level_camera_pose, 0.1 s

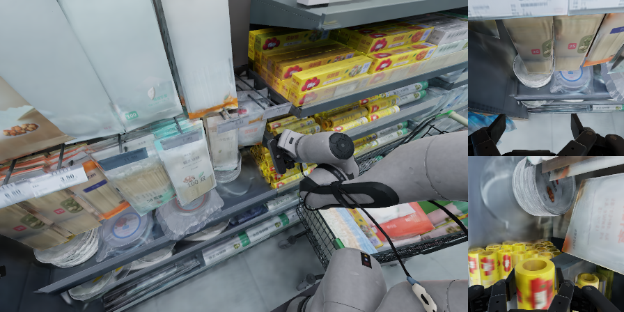R 168 595 570, -28 72 63, -30 -70 65, 54. L -514 449 80, -20 86 46, 92 0 39, 89. Camera 856, -1 74 68, 100 1 0
R542649393472572563470430565054 L371612270480586546592500539089

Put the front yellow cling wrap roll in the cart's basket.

R542649393472572564470430565014
